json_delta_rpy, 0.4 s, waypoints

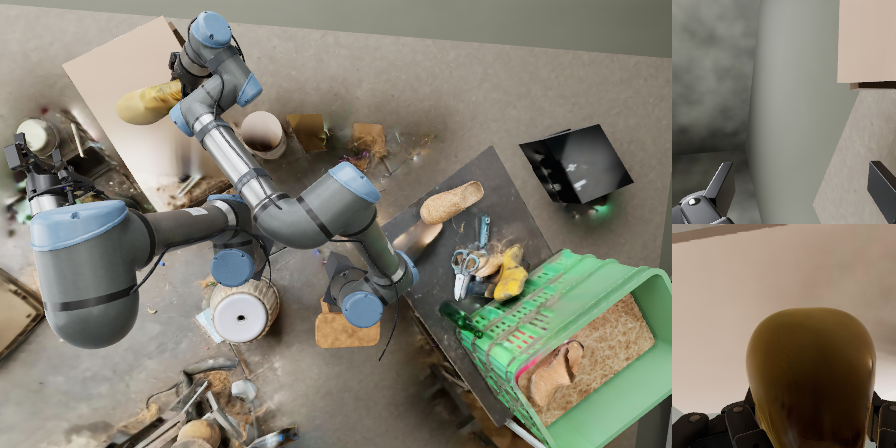R 416 530 102, -39 43 -81, -75 -66 1, 60. L 152 767 200, 71 61 -34, -21 -28 -94, 87. Camera 270 107 1090, -6 -16 -99, 35 -93 13

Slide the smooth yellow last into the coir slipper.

{"right": {"position": {"x": 33.9, "y": -131.3, "z": 103.9}, "rotation": {"roll": 0.3, "pitch": -0.1, "yaw": 0.0}, "grip": 0.22}, "left": {"position": {"x": 0.1, "y": 0.0, "z": 0.1}, "grip": 1.00}}
